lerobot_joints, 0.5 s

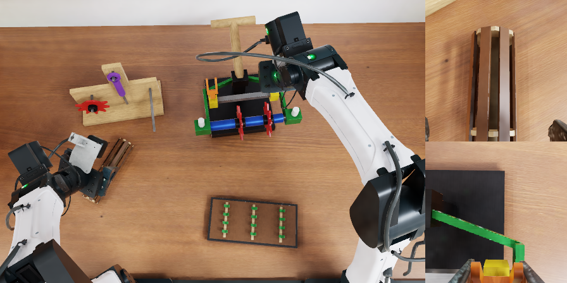R joints 20 113 103 -51 6 12, 467 -91 177, 49 6 -87, 12 -99 0, 25. L joints 33 81 39 -25 33 52, 293 323 75, 58 -30 -76, -46 -89 0, 72. Camera 25 41 881, 37 2 -93, 0 -100 -2
{"right_j1.pos": 20.3, "right_j2.pos": 113.4, "right_j3.pos": 102.9, "right_j4.pos": -51.2, "right_j5.pos": 6.5, "right_j6.pos": 12.3, "right_grip.pos": 27, "left_j1.pos": 33.0, "left_j2.pos": 81.5, "left_j3.pos": 39.4, "left_j4.pos": -24.9, "left_j5.pos": 33.4, "left_j6.pos": 52.4, "left_grip.pos": 78}

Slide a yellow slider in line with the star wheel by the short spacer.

{"right_j1.pos": 23.2, "right_j2.pos": 111.0, "right_j3.pos": 101.1, "right_j4.pos": -51.6, "right_j5.pos": 7.5, "right_j6.pos": 14.5, "right_grip.pos": 25, "left_j1.pos": 30.6, "left_j2.pos": 86.8, "left_j3.pos": 36.3, "left_j4.pos": -15.0, "left_j5.pos": 32.4, "left_j6.pos": 49.8, "left_grip.pos": 78}
